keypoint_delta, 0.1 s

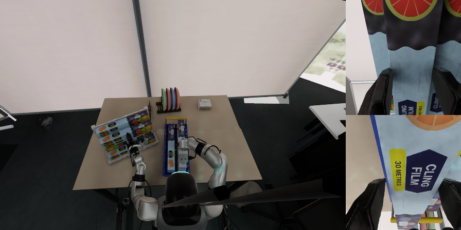R 70 862 423, 1 93 36, -100 1 0, 55. L -265 847 492, -47 1 88, -1 100 -2, 39. Camera 1020, 1 79 62, 100 -2 0

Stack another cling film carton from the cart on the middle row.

R500506499504501500495501500 L500504501502488500501513500
